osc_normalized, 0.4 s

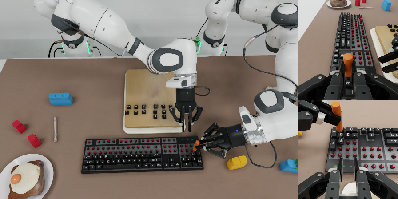R 634 149 83, 74 2 -67, 2 -100 -1, 22. L 719 178 113, 0 -87 -50, -100 0 0, 14. Camera 1059 -31 876, -58 4 -81, 4 100 2

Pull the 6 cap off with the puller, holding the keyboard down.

[0.033, 0.028, -0.133, 0.002, 0.007, -0.009, 0.49, 0.001, -0.003, -0.027, 0.000, 0.000, 0.000, 1.00]
